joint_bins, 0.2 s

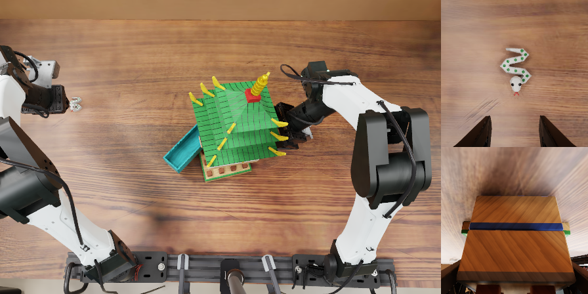R joints 8 116 77 -57 -42 80, 322 -93 62, -17 66 -73, -97 -25 0, 63. L joints 30 114 87 -44 10 26, 401 455 87, 36 1 -93, 5 -100 1, 34. Camera -7 14 837, 36 2 -93, 2 -100 -1

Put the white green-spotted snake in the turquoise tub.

128 128 128 128 128 128 62 128 132 129 132 128 128 94
